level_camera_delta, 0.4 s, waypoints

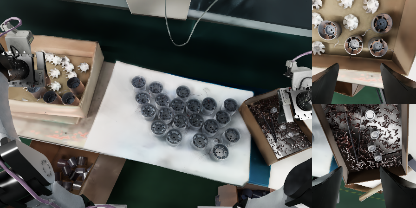R 428 670 250, -3 97 23, 99 0 14, 60. L -382 621 362, 1 82 57, 100 0 -1, 66. Camera 814, 0 91 41, 100 0 0

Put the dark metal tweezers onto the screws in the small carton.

R495466508513497503501 L500500500500500500501
